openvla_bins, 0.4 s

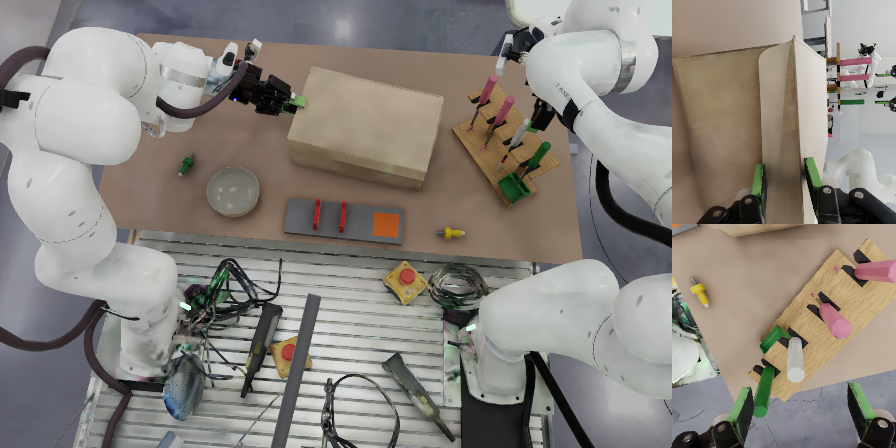R 408 -229 1066, -1 37 93, 28 -89 36, 82. L -92 -284 1250, 92 26 28, 36 -29 -89, 35. Camera 1162, 1 -37 -93

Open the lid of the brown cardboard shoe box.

128 128 128 128 128 128 255 125 136 125 128 126 119 0
